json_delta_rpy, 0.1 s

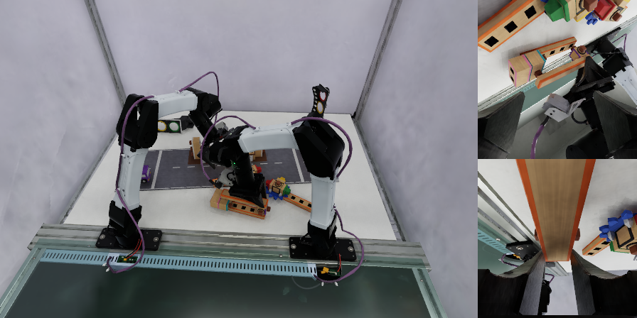R 121 -113 80, -6 -19 -98, 97 -26 -1, 31. L 261 22 130, -32 -56 -77, 10 -82 56, 87. Camera -459 -83 819, 72 5 -69, 6 -100 -1

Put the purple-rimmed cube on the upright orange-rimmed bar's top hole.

{"right": {"position": {"x": -0.1, "y": -0.2, "z": 0.4}, "grip": 0.00}}
